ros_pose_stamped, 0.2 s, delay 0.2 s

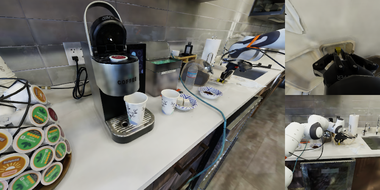R 705 -430 30, 21 0 -98, 2 100 0, 22. Camera 333 618 379, 72 -49 -50, -55 -84 3
pose: {position: {x: 0.7046, y: -0.4302, z: 0.0300}, orientation: {x: 0.011, y: 0.994, z: 0.000, w: 0.107}}
gripper: {position: 0.0219}

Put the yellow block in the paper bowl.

pose: {position: {x: 0.6701, y: -0.4005, z: 0.1052}, orientation: {x: 0.011, y: 0.994, z: -0.002, w: 0.104}}
gripper: {position: 0.0002}
